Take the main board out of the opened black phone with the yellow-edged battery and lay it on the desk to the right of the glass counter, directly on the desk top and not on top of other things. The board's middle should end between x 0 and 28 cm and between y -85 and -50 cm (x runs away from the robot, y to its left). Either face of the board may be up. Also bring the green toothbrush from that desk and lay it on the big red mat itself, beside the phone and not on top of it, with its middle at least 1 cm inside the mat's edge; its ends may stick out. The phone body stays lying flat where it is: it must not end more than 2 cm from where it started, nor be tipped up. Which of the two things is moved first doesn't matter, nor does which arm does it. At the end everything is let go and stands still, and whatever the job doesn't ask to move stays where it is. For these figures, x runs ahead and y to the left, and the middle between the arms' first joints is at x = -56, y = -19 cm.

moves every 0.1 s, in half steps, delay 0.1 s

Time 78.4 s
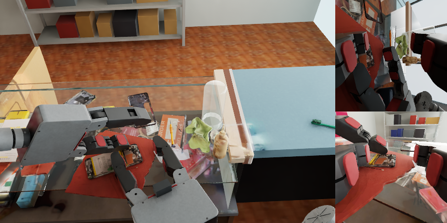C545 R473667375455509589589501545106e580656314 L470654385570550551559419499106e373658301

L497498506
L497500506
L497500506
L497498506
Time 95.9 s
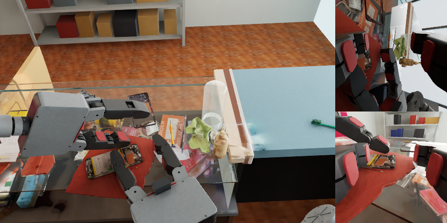C545 R472667377455509589589502545106e580656315 L469654389573551546554416507106e376655304

L496498504
L496500504
L496500501
L496500501
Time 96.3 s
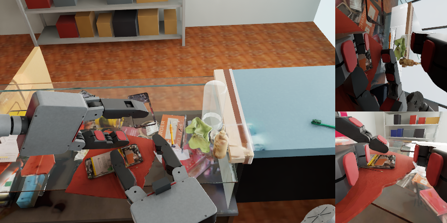C545 R472667377455509589589502545106e580656315 L468654389573551546554416507106e376655304

L497502503
hold
L500500500
L500502497
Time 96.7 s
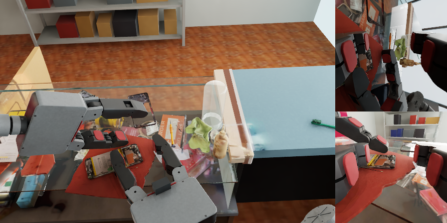C545 R472667377455509589589502545106e580656315 L468654389573551546554416507106e376655304

L502502496
hold
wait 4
L497504500
L496506498
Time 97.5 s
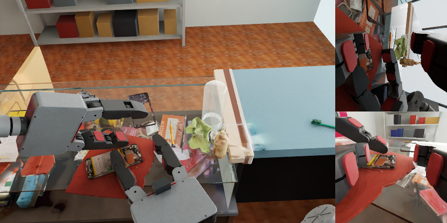C545 R472667377455509589589502545106e580656315 L468654389573551546554416507106e376656304

L496506498
L497504500
L499504501
L500504500
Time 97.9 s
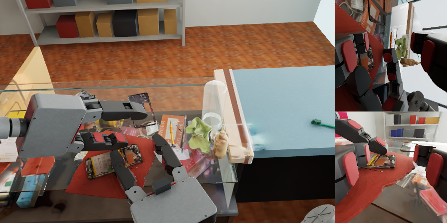C545 R472667377455509589589502545106e580656315 L467655388573551546554416507106e375656303

L500504497
L500502497
L502500496
L502502496
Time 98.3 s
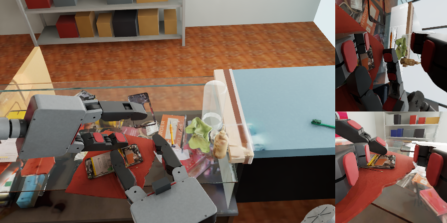C545 R472667377455509589589502545106e580656315 L467655388573550546554416506106e375657303

L502502496
hold
L502500496
L502500496
